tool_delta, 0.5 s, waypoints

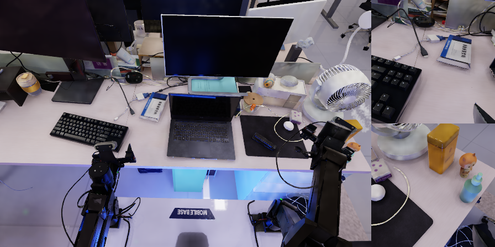R 542 632 404, 63 55 55, 66 -1 -75, 87. L -258 716 414, -1 21 98, 99 -13 3, 87. Camera 850, 2 80 60, 100 -2 0

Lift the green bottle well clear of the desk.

R517582578508461493476 L500500500
